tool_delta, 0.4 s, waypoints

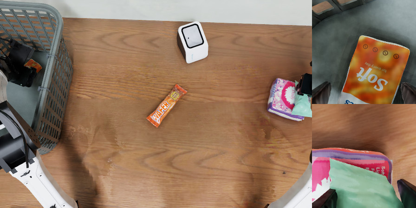R 527 826 369, 8 95 29, 97 0 -25, 55. L -459 833 441, -3 86 51, 93 21 -30, 70. Camera 888, 1 93 36, 100 -1 0

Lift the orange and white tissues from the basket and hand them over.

R498501500500500500493 L494500504501498500501
